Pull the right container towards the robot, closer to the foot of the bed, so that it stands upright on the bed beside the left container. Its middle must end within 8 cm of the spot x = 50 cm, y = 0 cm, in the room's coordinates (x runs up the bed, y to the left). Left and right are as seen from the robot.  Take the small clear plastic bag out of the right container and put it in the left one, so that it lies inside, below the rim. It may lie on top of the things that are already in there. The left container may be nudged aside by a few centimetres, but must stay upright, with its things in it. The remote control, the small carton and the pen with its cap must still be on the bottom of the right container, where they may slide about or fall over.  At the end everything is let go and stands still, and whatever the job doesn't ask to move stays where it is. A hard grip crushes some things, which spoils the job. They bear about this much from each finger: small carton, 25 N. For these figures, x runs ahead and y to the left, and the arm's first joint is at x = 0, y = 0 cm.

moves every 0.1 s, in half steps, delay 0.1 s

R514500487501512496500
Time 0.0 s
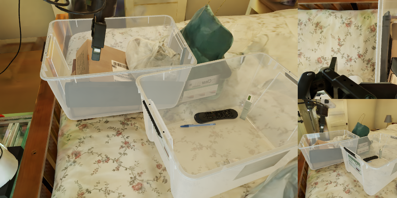C547 R458598382476593472477523595088e376508340

R526498475500526492500
R550498450503550485491
R567496432504566481492
R576494420506578478488
R578494418506582477495
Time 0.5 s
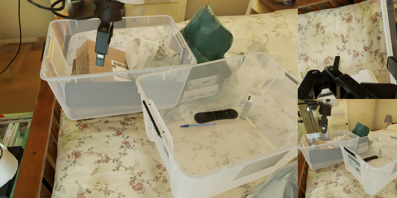C547 R466598375477595477501524597079e376508339

R576494420505584475489
R575494425505586475494
R573492425505586475490
R573492425505586475495
R575494425506586477490
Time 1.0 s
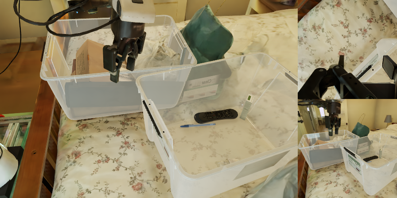C547 R482597359484598491553517583064e378508337

R575494425506586477494
R570496432506578478492
R564498441506570480500
R549500458506554487495
R537500471504540491500
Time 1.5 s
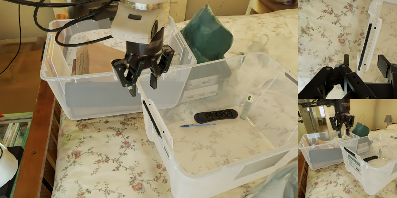C547 R495596345497600498588504548052e379508335

R522500486505524495500
R513498495504514497500
R510498500504510497500
R509498502502508498500
R506498501502506500500
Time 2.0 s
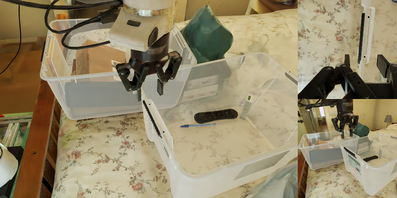C547 R498596342500600499593501537050e380508335

R504498501
R504498501
R504498501
R504498499
hold
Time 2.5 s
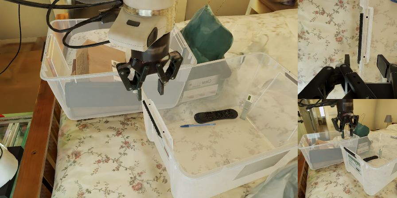C547 R499596342500600500594500535050e380508335

hold
hold
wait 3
R506514487
R515526473
R534556443
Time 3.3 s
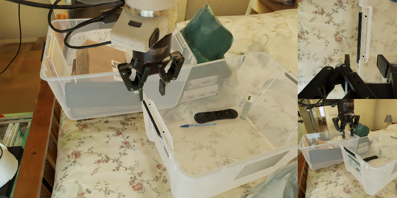C547 R500596341500600500594500534050e382508334

R549578417500500500500
R555596404
R555602404
R545602426
R535596449496494499500
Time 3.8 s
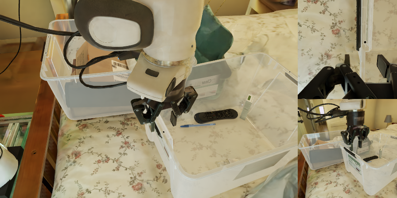C547 R507611328499600502595500531050e392510332

R523588471496494499500
R511580484495494497500
R502562489495494497500
R496548489495492497500
R494526489495492497460
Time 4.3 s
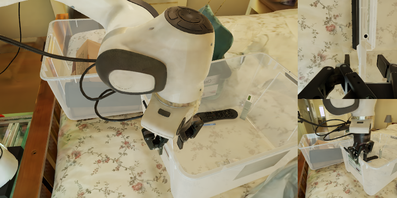C547 R511627324499600502595500530050e402513329

R494512489495492497460
R492504489493494497460
R492502489493494497463
R492502489496494499473
R491500494496494499482
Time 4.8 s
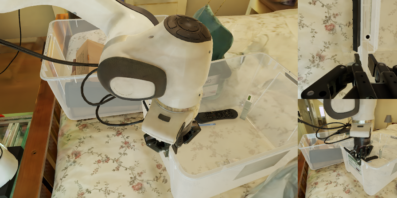C547 R511629323499600501595500532016e403513329

R493498497498496498487
R493498497498498498487
R493498497498498498487
R493498497
R493498497
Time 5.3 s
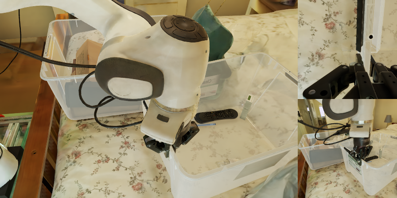C547 R511629323500600500594500534013e402513329

R495498497
R495498497
R495498497
R495498497
R495498497
R495498497
R495498497
R495498497
R496498499
hold
R495496487
R493492475
R491488461
R488486449
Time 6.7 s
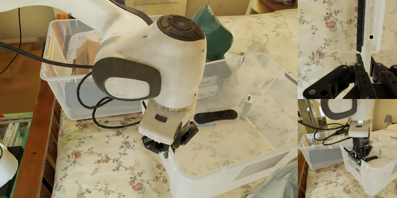C547 R511629322501600500594499534013e401513329

R485486442
R482484436
R470482430
R458480427
R441480434501504506490
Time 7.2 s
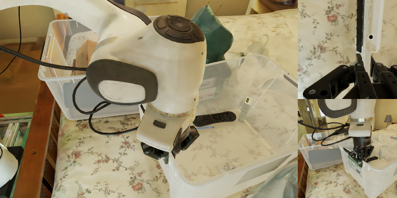C547 R510627316502600499594498534013e399512329

R426482445501504506490
R418482454501504506490
R411486462503502506490
R410486468
R416488485
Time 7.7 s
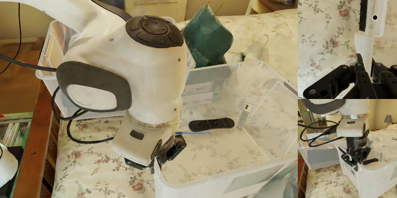C547 R500623308501600499595499531013e391510329

R421488501503498504490
R424488506
R425490502
R425490500
R424490498503498504490
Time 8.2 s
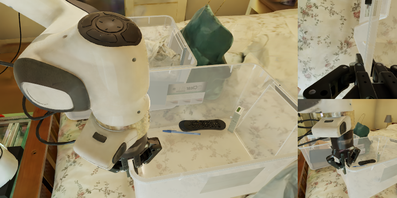C547 R488621306501600499596499529013e379508331

R424490498
R426490498
R428490497502498502490
R431490499
R431488499
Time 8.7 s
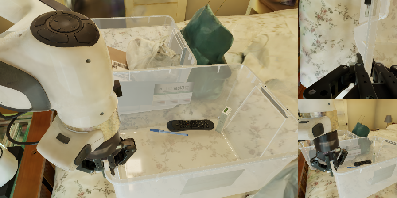C547 R475620305500600500596500528013e367508333

R431488499500498500490
R430488497
R430490497500498500490
R430490495
R428490497
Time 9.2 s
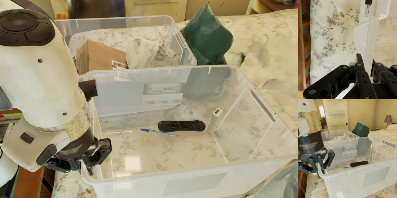C547 R463619305500600500597500526013e355510336

R428490497500498502490
R430490497
R436490496
R451490497
R458488496498496500490
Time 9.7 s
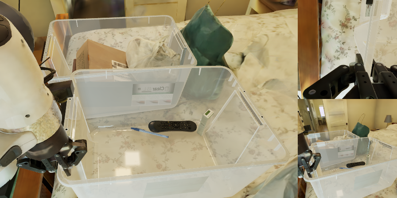C547 R451619305500600501597500524013e343515340

R465490497
R469490498
R471492497
R473492499
R475494499
